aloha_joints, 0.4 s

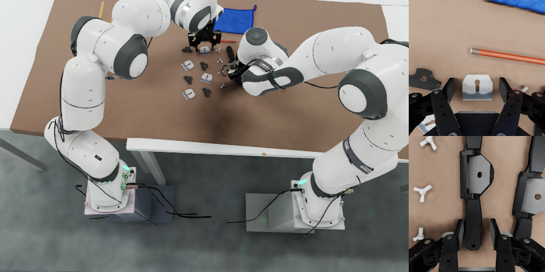R joints 17 7 20 -137 -18 154 35, 426 -90 16, 19 4 -98, 31 -95 2, 40. L joints -36 30 -2 -99 2 129 -44, 571 75 6, 0 0 -100, 19 -98 0, 68. Camera -299 25 1114, 37 2 -93, 7 -100 1
[-0.626, 0.528, -0.039, -1.720, 0.039, 2.259, -0.773, 0.78, 0.297, 0.123, 0.347, -2.399, -0.319, 2.687, 0.615, 0.46]

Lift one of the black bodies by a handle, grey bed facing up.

[-0.624, 0.523, -0.039, -1.724, 0.039, 2.255, -0.771, 0.78, 0.298, 0.132, 0.353, -2.392, -0.292, 2.692, 0.608, 0.46]
